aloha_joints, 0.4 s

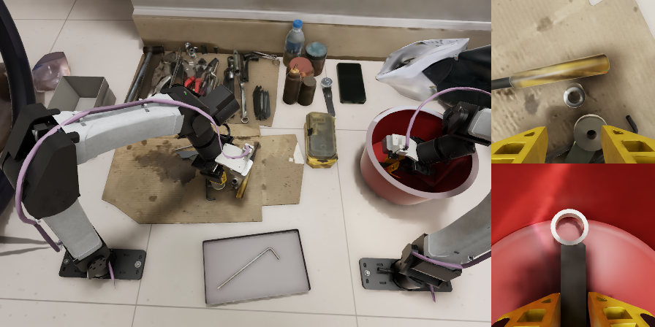R joints -20 102 56 -50 -32 -107, 279 -371 27, 10 52 -85, 99 -10 6, 19. L joints -44 106 78 -55 19 69, 225 69 75, -14 -31 -94, -91 40 1, 37. Camera -83 -6 722, 46 4 -89, 4 -100 -2
[-0.768, 1.852, 1.355, -0.956, 0.326, 1.198, 0.39, -0.356, 1.774, 0.975, -0.872, -0.553, -1.866, 0.20]

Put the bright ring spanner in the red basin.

[-0.789, 1.864, 1.297, -0.864, 0.318, 1.134, 0.39, -0.360, 1.774, 0.975, -0.871, -0.553, -1.865, 0.34]
